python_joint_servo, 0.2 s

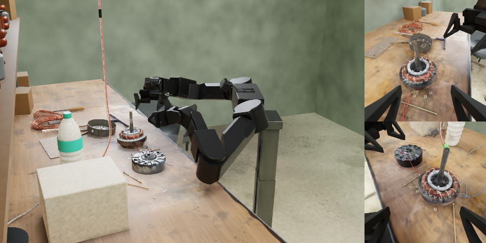R joints -76 40 61 -92 -92 33 51, 573 -53 149, 12 87 -47, 99 -13 0, 99. L joints 70 -59 -60 137 81 33 -37, 512 130 162, 72 -62 -32, -65 -76 0, 70. Torso joints 40. Base. Camera 348 1797 756, 3 -94 -34, -100 -3 0
right.servo_j([-1.319, 0.705, 1.072, -1.611, -1.613, 0.572, 0.896])
right.gripper.move(0.099)
left.servo_j([1.218, -1.038, -1.046, 2.390, 1.422, 0.570, -0.653])
left.gripper.move(0.070)
torso.move(0.040)
base.move(0.000, 0.000, 0.000)

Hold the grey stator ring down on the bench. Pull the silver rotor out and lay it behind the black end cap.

base.move(0.009, 0.004, -0.007)
